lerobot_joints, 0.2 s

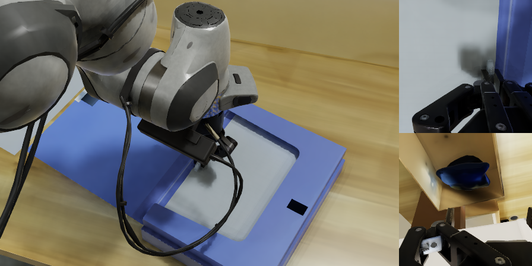R joints -4 -62 -8 -162 -3 126 -7, 347 -361 376, 45 2 -89, -1 100 1, 87. L joints -55 10 42 -148 -18 154 2, 435 227 60, 0 -1 -100, -2 100 -1, 9. Camera -78 -110 954, 50 33 -80, 55 -83 0
{"right_j1.pos": -3.5, "right_j2.pos": -62.2, "right_j3.pos": -7.6, "right_j4.pos": -161.8, "right_j5.pos": -2.7, "right_j6.pos": 126.0, "right_j7.pos": -7.2, "right_grip.pos": 100, "left_j1.pos": -54.9, "left_j2.pos": 10.0, "left_j3.pos": 42.5, "left_j4.pos": -148.2, "left_j5.pos": -17.5, "left_j6.pos": 154.0, "left_j7.pos": 2.5, "left_grip.pos": 10}

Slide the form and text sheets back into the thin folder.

{"right_j1.pos": -3.5, "right_j2.pos": -62.2, "right_j3.pos": -7.6, "right_j4.pos": -161.8, "right_j5.pos": -2.7, "right_j6.pos": 126.0, "right_j7.pos": -7.2, "right_grip.pos": 100, "left_j1.pos": -54.6, "left_j2.pos": 10.0, "left_j3.pos": 42.4, "left_j4.pos": -148.2, "left_j5.pos": -17.8, "left_j6.pos": 154.0, "left_j7.pos": 2.8, "left_grip.pos": 25}
